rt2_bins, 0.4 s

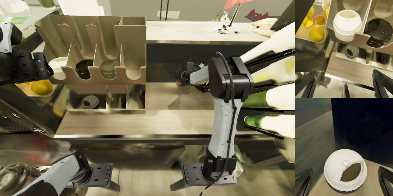R 492 -372 62, 38 -86 -34, -91 -41 4, 98. L 197 331 347, 67 19 -72, 27 -96 0, 85. Camera -79 13 568, 65 -2 -76, -1 -100 2

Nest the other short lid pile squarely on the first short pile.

0 128 127 127 128 128 128 1 128 128 128 128 128 128 30
